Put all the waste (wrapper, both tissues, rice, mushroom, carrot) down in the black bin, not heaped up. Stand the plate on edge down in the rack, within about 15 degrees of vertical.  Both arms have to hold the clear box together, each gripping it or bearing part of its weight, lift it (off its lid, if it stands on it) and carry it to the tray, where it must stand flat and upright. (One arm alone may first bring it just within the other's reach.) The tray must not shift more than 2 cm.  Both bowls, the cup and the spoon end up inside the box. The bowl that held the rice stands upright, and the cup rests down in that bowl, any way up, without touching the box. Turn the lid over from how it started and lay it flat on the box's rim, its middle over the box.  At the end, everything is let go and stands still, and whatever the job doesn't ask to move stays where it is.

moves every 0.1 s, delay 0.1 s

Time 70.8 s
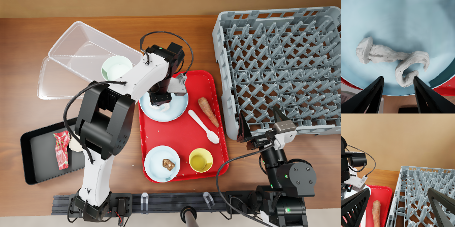C572 R560650302478497597597498522094 L488687325484599494527499404061

L497474501504499498500
L498488501
L499492500501499499500
L499495500
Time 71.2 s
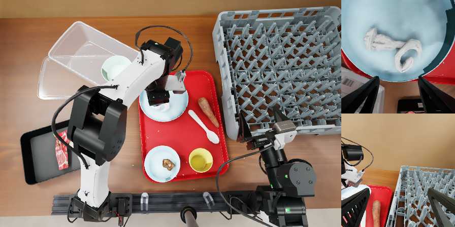C572 R560650302478497597597498522094 L487683325484599495527500404063

L499496500501499500500
L499495500
L499495500
L499495500
L499495500
L499495500
L499496500
L499496500
L499496500
L499496500
L499496500
L499496500
L499496500
L499496500
L500496500
L500496500
L500496500
L500496500
L500496500
L500496500
L500496500
L500496500
L500496500
L500496500
L500497500
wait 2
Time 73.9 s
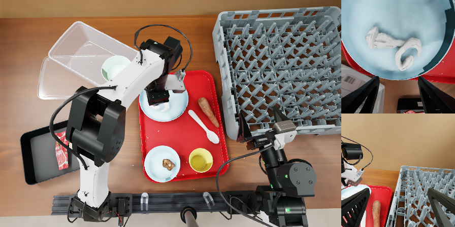C572 R560650302478497597597498522094 L487682325485599496527501404063

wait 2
L507498496502507499496
L513495492504515498500
L513501491503520499500
L512508491502524500500
